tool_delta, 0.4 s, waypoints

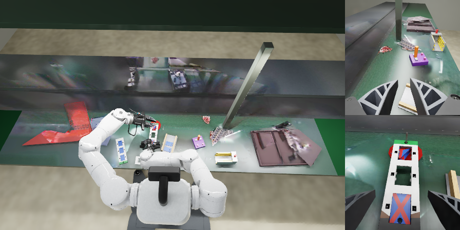R -172 1324 542, 3 60 80, 100 -2 -3, 76. L -133 1141 611, 89 45 7, 11 -6 -99, 27. Camera 1377, 0 86 51, 100 1 0

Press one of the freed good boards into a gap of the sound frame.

R508554474537487446468 L500500500500500500499
